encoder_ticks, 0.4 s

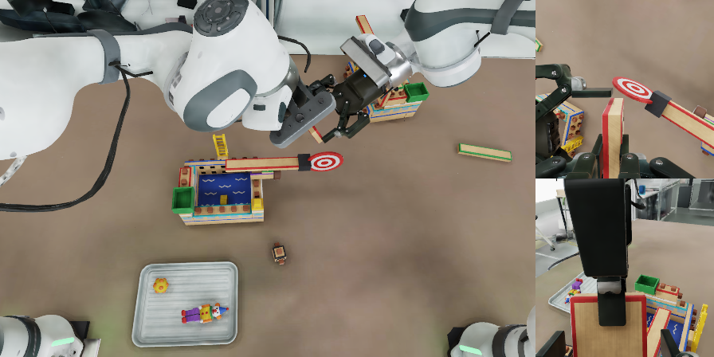R joints -26 29 55 -109 45 114 -116, 449 -96 304, -45 78 -44, 87 49 -1, 85. L joints -39 18 -17 -101 2 144 96, 442 -81 330, 21 -40 -89, -44 77 -45, 16. Camera 11 -1 904, 45 0 -89, 2 -100 1
1750,2383,2677,804,2557,3340,728,85,1608,2251,1852,897,2074,3692,3141,16

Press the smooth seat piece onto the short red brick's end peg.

1704,2372,2667,845,2533,3259,740,86,1608,2252,1854,900,2076,3686,3141,0
